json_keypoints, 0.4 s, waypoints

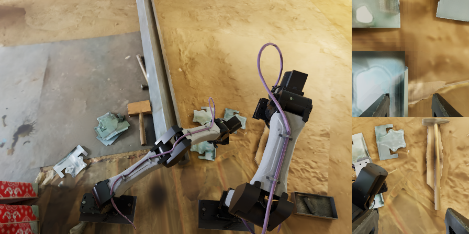R 276 -343 400, 45 -19 -88, -38 -92 1, 55. L 365 -229 23, 33 -9 -94, -9 -99 6, 34. Camera -134 -44 1023, 53 3 -85, 5 -100 0
{"right": {"points": [222.2, -320.4, 505.0, 289.8, -308.6, 399.7, 261.4, -377.4, 400.1]}, "left": {"points": [324.6, -218.7, 135.9, 362.3, -256.1, 25.0, 367.0, -202.8, 21.5]}}

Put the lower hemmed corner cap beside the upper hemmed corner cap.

{"right": {"points": [222.2, -320.2, 504.9, 290.0, -308.1, 399.7, 261.3, -377.6, 400.1]}, "left": {"points": [308.4, -176.4, 248.1, 348.8, -218.9, 140.0, 354.4, -165.3, 134.6]}}
